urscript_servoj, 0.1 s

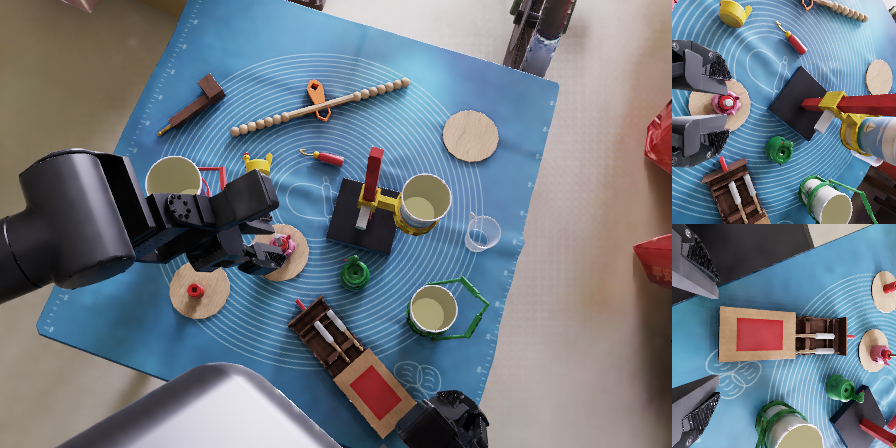R joints -2 -56 60 -130 -21 47 0, 179 -89 44, 19 46 -86, 93 -38 0, 82. L joints 7 50 -23 -126 32 59 -7, 324 191 83, 35 -34 -87, -70 -72 0, 24. Camera 165 10 941, 25 12 -96, 43 -90 0
servoj([-0.0324, -0.9753, 1.0403, -2.2707, -0.3743, 0.8259, 0.0067]) # right
rq_move(0) # right
servoj([0.1190, 0.8743, -0.4051, -2.1928, 0.5579, 1.0214, -0.1172]) # left
rq_move(182) # left

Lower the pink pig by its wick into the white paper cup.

servoj([0.0924, 0.8762, -0.4149, -2.1954, 0.5606, 1.0323, -0.1304]) # left
rq_move(181) # left
